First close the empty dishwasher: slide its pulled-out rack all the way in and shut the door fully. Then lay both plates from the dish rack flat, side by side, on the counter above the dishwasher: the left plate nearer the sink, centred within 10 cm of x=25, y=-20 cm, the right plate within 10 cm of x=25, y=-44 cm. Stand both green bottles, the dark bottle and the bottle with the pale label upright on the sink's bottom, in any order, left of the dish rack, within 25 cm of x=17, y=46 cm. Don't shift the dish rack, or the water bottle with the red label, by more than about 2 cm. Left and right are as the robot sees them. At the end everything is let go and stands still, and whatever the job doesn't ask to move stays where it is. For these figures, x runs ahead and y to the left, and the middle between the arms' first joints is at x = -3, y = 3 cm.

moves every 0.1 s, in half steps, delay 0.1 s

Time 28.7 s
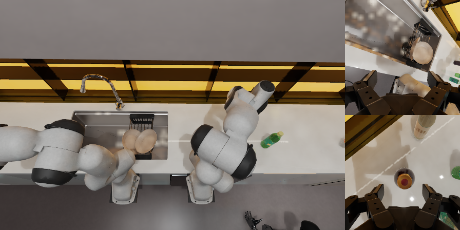C561 R624732388512598516580501440063e544631292 L331709321556578527570438535085e410633289

R513546510500500497490
R507522507499500499489
R504506501
R501496501500500500460
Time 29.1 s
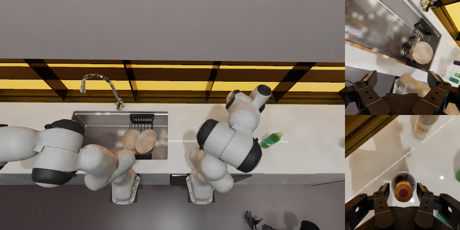C561 R625740390512598517580500439047e549631296 L331709321556578527570438535085e410633289

R500498500500500500460
R500500500500500500460
R500500500500500500467
R500500500500500500470
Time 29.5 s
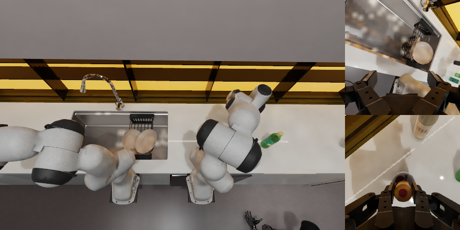C561 R625739390512598517579500439030e549631296 L331709321556578527570438535085e410633289

R500500500500500500470
R500478500500500500470
R500456500
R483418503500496500490
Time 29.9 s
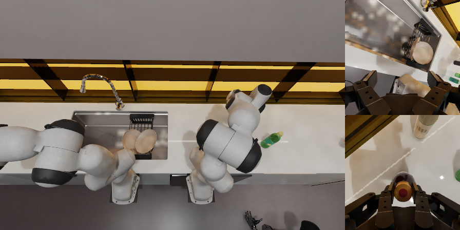C561 R625738389512598516579500439030e547631295 L331709321556578527570438535085e410633289

R467398504500494500490
R423422507500470500490
R394456511500448500490
R368490513501442501490
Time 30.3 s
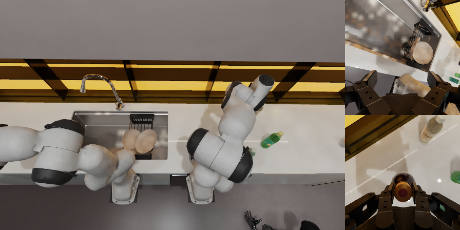C561 R615722391510598517588499453030e539632287 L331709321556578527570438535085e410633289

R365494510501444501490
R365492510504442501490
R363494508501442501490e507512438
R366494505503444500490e515512441
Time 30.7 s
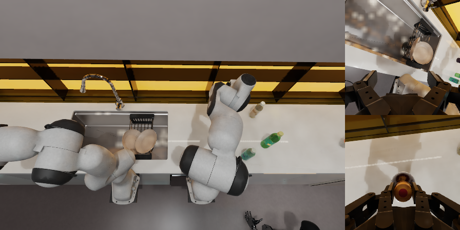C561 R586722393501598520600500495030e535635275 L331709321556578527570438535085e410633289

R364492500501444501490
R366492496501448501490
R366492493501452501490
R364494492501454501490
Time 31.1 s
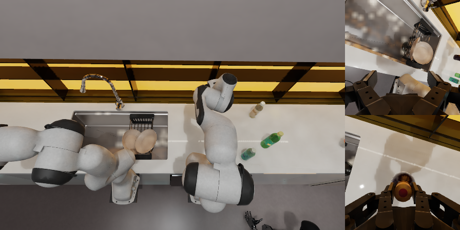C561 R558722392493598519594500535030e538637266 L331709321556578527570438535085e410633289

R363494488501454501490
R363494485501454501490
R363490488501454501490e538496499
R364490489501454501490e539490515
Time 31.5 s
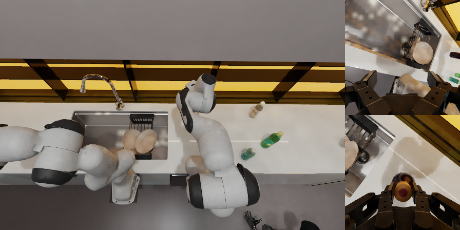C561 R529722389487598515576500565030e542637263 L331709321556578527570438535085e410633289

R363492493500456503490
R366494496501468501490
R363494499501480501490
R360492499501484501490
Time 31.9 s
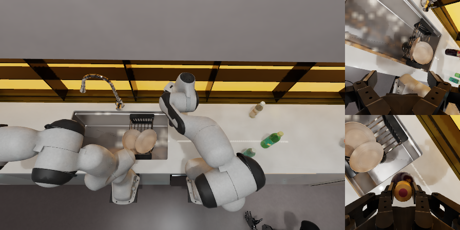C561 R501722386483598511555500584030e546635268 L331709321556578527570438535085e410633289

R360492499501484501490
R361492503501486501490
R361494503500486500490
R361494503500484500490
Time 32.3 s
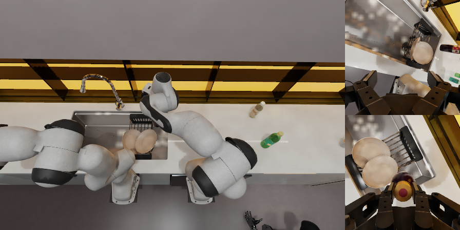C561 R472722385481598509544500590030e543633280 L331709321556578527570438535085e410633289

R363492505500484500490
R364492506503496500490
R360492505503508500490
R360494505503512500490
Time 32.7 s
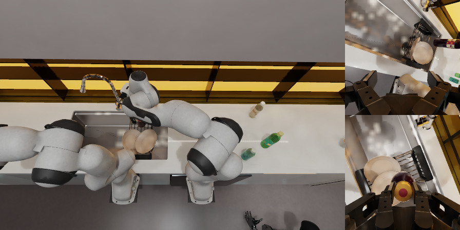C561 R444722384480598507538501592030e538633298 L331709321556578527570438535085e410633289

R360494505500512500490
R360492505501510499490
R360492505501510499490
R360498502501512499490
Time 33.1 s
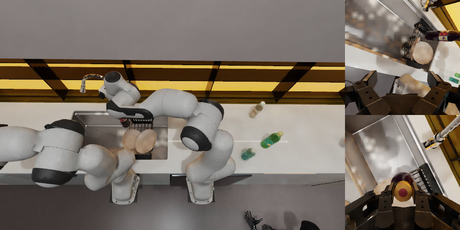C561 R415722384481598509545501589030e529640320 L331709321556578527570438535085e410633289

R361506503501512499490
R364520503501502499490
R364528500501494499490
R377550502501492499490
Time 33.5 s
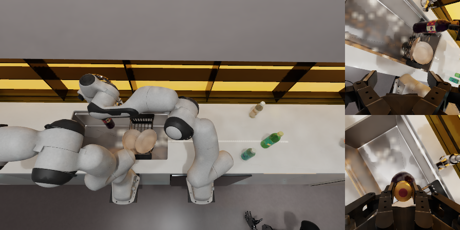C561 R387727382481598509548501588030e511656334 L331709321556578527570438535085e410633289

R385566502503490500490
R414596500503494500490
R442612503
R474624505
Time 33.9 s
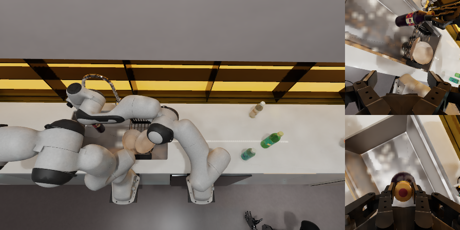C561 R367745381482598508543501590030e492678336 L331709321556578527570438535085e410633289

R489624505
R499626504
R497628503
R494616503
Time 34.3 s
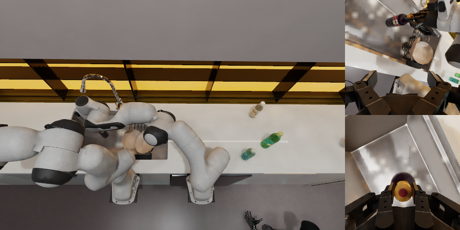C561 R365773382482598508543501590030e488689338 L331709321556578527570438535085e410633289

R493600501
R491564503
R493542504
R494514503
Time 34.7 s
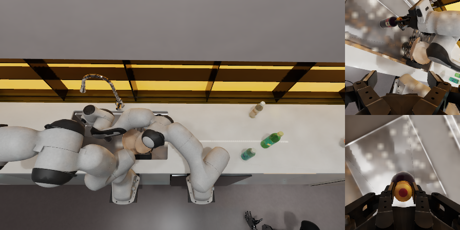C561 R365793382482598508544501590030e485700338 L331709321556578527570438535085e410633289

R496500501
R496492501
R496492501
R496494501
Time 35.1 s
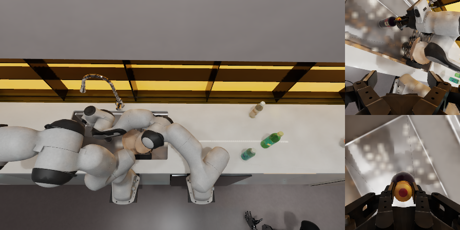C561 R365794382481598508544501590030e485701338 L331709321556578527570438535085e410633289

R496494501
R497496500
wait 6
R500506500
R500512500
R500514500
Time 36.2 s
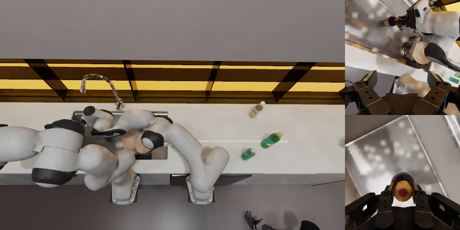C561 R365794382482598509543500590030e484702338 L331709321556578527570438535085e410633289

R499514501
R497512503
R497512500
R497514500
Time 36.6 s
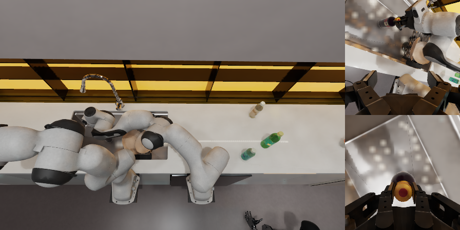C561 R365797382482598509544500590030e484703338 L331709321556578527570438535085e410633289

R497514500
R497512503
R497512503
R497514500
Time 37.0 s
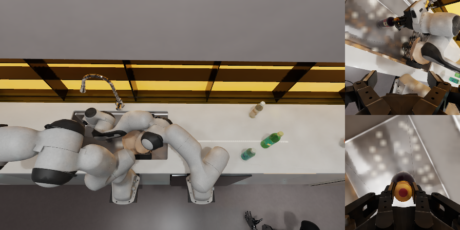C561 R365799382482598509544500590030e484705337 L331709321556578527570438535085e410633289

R499516499
R500500500
R500500500
hold
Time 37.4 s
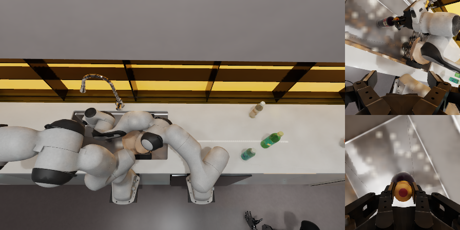C561 R364799382481598509544500590030e483705337 L331709321556578527570438535085e410633289

hold
R500500500500500500523
R500500500500500500523
R500500500500500500523
R501504499500500500515
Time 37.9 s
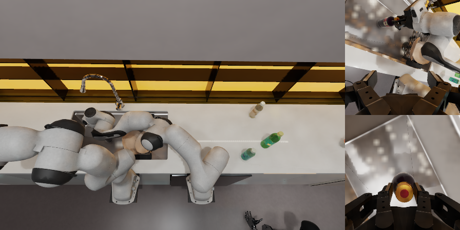C561 R364798382481598510544499590042e484705337 L331709321556578527570438535085e410633289

R504486499500500500507
R506462500
R516422502
R525402503
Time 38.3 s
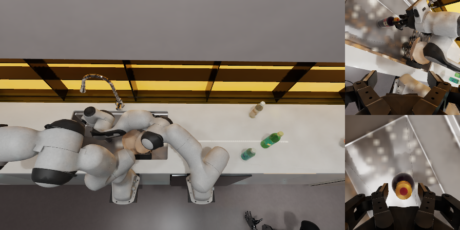C561 R364793383481598510543499590052e485700338 L331709321556578527570438535085e410633289

R551392504499502499500
R571392504499504499500
R602412505497508500500
R615428503499510501500
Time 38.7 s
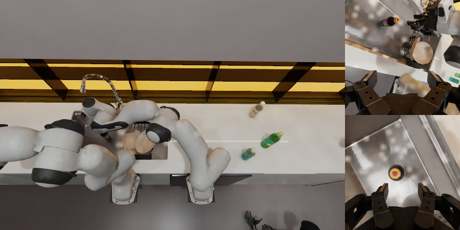C561 R375771385482598510546499589052e495678339 L331709321556578527570438535085e410633289

R629448504499510501506
R627452502499510501506
R627452502499516501507
R627454505500520500500
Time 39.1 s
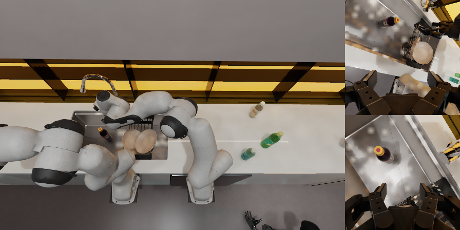C561 R400758387483598511554500584058e512656336 L331709321556578527570438535085e410633289

R629458504500530500508
R629462504499536501505
R630464505501538501508
R630466508501538501505
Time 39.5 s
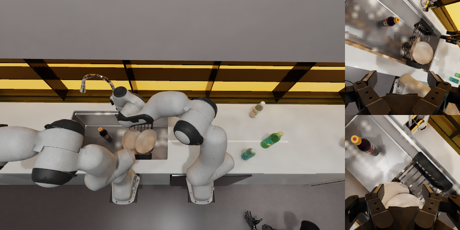C561 R427749389486598514572500569068e527641323 L331709321556578527570438535085e410633289

R630468508500538500507
R631470509500538500500
R634474509500540500507
R633476508500540500500
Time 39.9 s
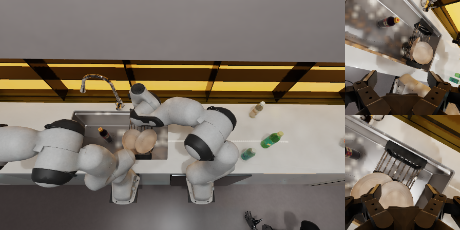C561 R454742392490598518589500545077e537633306 L331709321556578527570438535085e410633289

R633480508500538500500
R633482508501538499500
R633488508500540497500
R634492509499540499500
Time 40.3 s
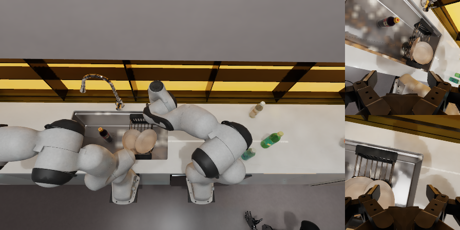C561 R482738395496598521599501517080e544631291 L331709321556578527570438535085e410633289

R634494512500538500500
R636494511500538500500
R634494507500538497500
R631494509500538497500
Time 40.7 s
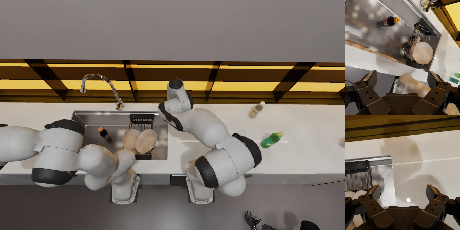C561 R510736398502598521599501487080e547632281 L331709321556578527570438535085e410633289

R636494514500532497500
R637496512500526497500
R636494511499524499500
R633494511499522499500
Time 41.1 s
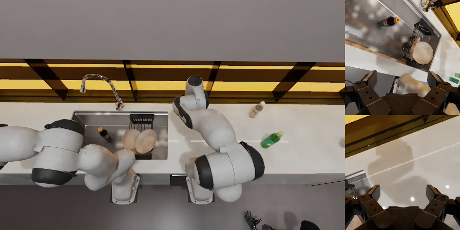C561 R538734401507598520593501464080e547632278 L331709321556578527570438535085e410633289

R634494512499522499500
R634494515500522497500
R634496515500522497500
R634496515499522499500
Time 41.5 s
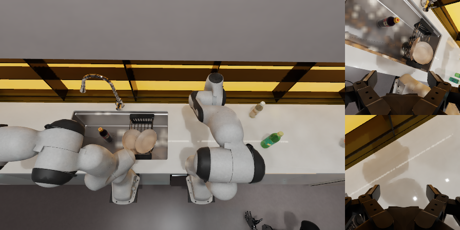C561 R566732403510598518585501448080e547632281 L331709321556578527570438535085e410633289

R634496515499516499500
R634494515499512499500
R631494515499508499500
R634494515
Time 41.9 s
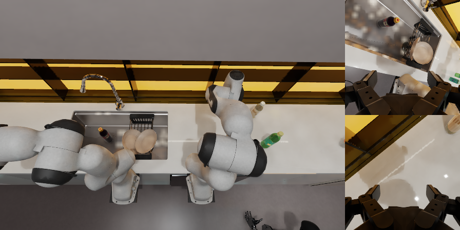C561 R594731406512598517578501438080e551631289 L331709321556578527570438535085e410633289

R634496515499504499500
R633494516
R630496516500504500500
R631500518
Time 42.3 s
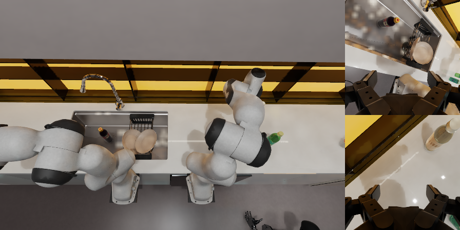C561 R623730409514598516576500435080e558632301 L331709321556578527570438535085e410633289

R633508516497504500500
R630512516
R619516516499504501500
R606518515
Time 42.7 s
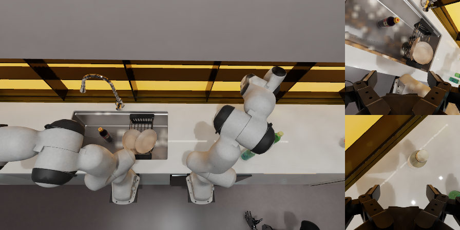C561 R650731411514598515574500433080e568635314 L331709321556578527570438535085e410633289

R575516511
R554514509500502500500
R523506503
R507502502
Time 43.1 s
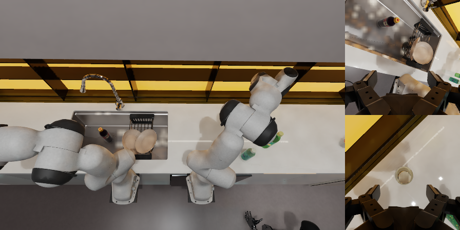C561 R665734413514598515573500431080e575640323 L331709321556578527570438535085e410633289

hold
R497502500
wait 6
R503520503499500501490
R506538506500500500490
R510560510500500500481
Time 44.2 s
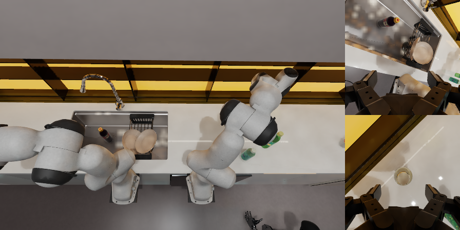C561 R665736413514598515573500431074e576641324 L331709321556578527570438535085e410633289

R511564512501500499487
R510558510500500500481
R510548510501500499490
R506524506500500500489
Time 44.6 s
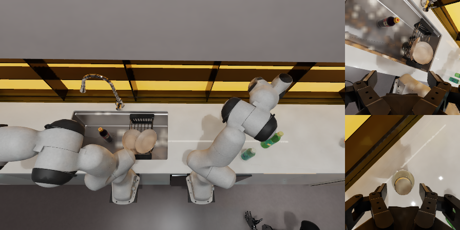C561 R667749415514598514573500431053e579644329 L331709321556578527570438535085e410633289

R503506503
R501494501500500500460
R501498501500500500460
R500502500500500500460
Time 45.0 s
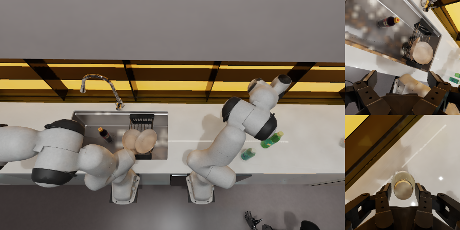C561 R668750416514598515573500431038e580645330 L331709321556578527570438535085e410633289

R500500500500500500467
R500500500500500500470
R500502500500500500470
R500478500500500500470
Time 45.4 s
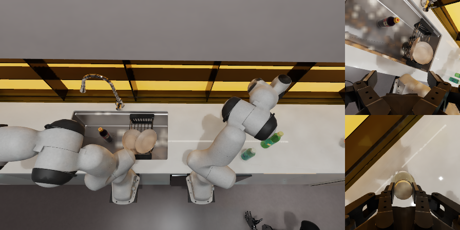C561 R668750416514598515573500431030e580645330 L331709321556578527570438535085e410633289

R500456500
R483418497
R465396492500498500490
R414424483500488500490
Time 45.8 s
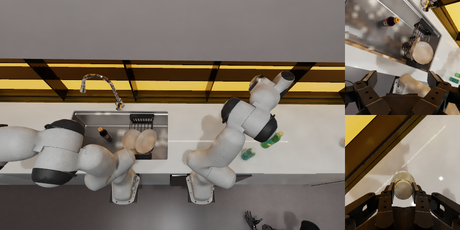C561 R666740415514598515573500432030e577642326 L331709321556578527570438535085e410633289

R382460475501482499490
R362494469500480497490
R366496471500482497490
R370492472501482499490
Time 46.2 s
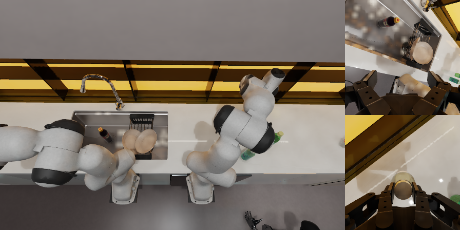C561 R641733411511598516581500442030e565634311 L331709321556578527570438535085e410633289

R369494474501482499490
R367494475503482497490
R366494476501482499490
R367494478501478499490
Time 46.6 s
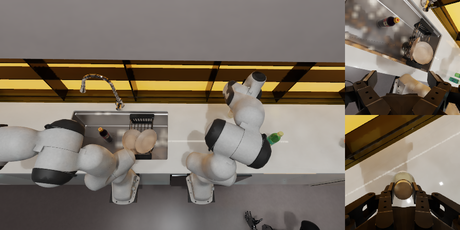C561 R613733405509598518589500454030e556631296 L331709321556578527570438535085e410633289

R367494475501476499490
R367494478501472499490
R366492479503468500490
R363494482501466501490
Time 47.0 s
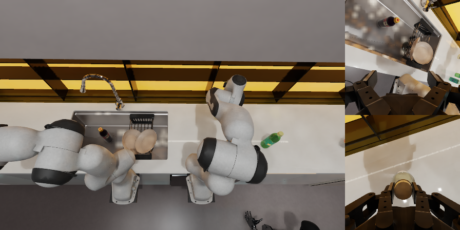C561 R585733401506598519596499473030e549632282 L331709321556578527570438535085e410633289

R365494484501468501490
R365494481501468501490
R366494482501466501490
R366494479501466501490e522508468
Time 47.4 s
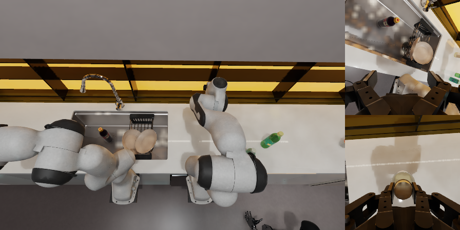C561 R557733397500598520600500498030e548634272 L331709321556578527570438535085e410633289

R366494479500468500490e524506479
R363494476501468501490
R366494474501468499490
R368494472501466501490
